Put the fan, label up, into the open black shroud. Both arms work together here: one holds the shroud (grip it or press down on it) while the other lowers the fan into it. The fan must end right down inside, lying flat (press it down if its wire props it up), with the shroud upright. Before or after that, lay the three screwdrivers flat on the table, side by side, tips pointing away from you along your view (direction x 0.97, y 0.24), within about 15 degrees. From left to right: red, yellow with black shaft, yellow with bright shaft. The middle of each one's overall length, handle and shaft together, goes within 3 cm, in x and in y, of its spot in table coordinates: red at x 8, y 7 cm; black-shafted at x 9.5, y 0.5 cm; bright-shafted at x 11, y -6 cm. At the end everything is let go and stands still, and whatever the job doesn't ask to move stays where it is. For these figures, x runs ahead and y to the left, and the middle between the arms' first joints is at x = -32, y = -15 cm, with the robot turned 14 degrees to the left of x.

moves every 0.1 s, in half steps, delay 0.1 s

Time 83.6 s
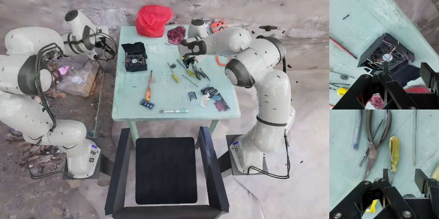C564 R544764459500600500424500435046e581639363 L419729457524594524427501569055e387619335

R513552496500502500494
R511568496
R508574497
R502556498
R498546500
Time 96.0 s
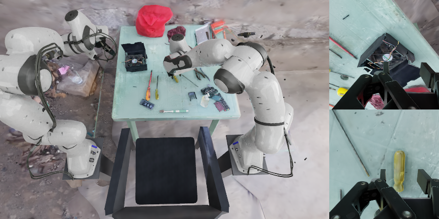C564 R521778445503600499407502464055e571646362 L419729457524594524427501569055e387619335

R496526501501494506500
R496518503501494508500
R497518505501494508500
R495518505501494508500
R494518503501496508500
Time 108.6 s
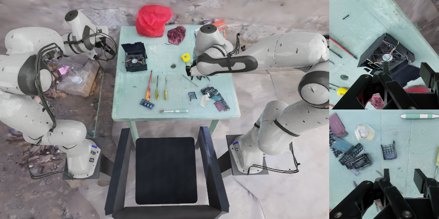C564 R546732409499600498400499499044e622617331 L419729457524594524427501569055e387619335

R500500510
R497500509
R497500509
R495500507
R495500507
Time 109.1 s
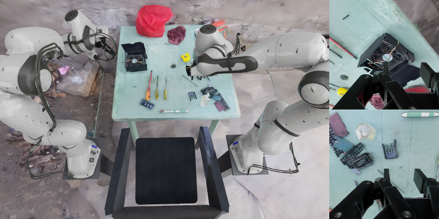C564 R546732409500600499400500500044e622617331 L419729457524594524427501569055e387619335

R495498505
R495498505
R495500505
R494502503
R496502503
R496502501
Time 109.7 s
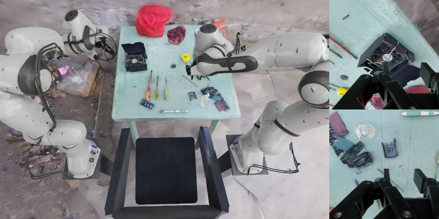C564 R546731410500600500400500500044e622617331 L419729457524594524427501569055e387619335

hold
hold
hold
hold
hold
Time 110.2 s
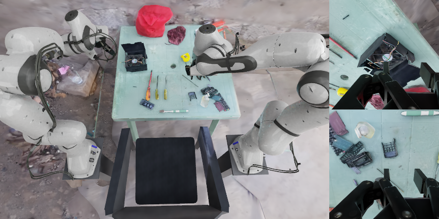C564 R546732410500600500400500500044e621617332 L419729457524594524427501569055e387619335

hold
hold
hold
hold
hold
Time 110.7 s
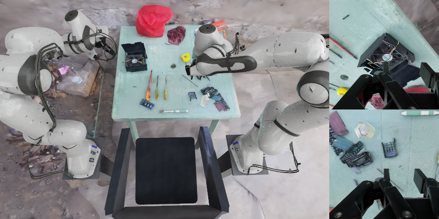C564 R546732410500600500400500500044e621617332 L419729457524594524427501569055e387619335

hold
hold
hold
hold
hold
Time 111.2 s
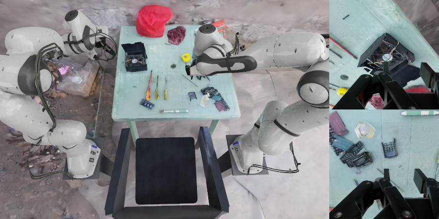C564 R546732410500600500400500500044e621617332 L419729457524594524427501569055e387619335

done
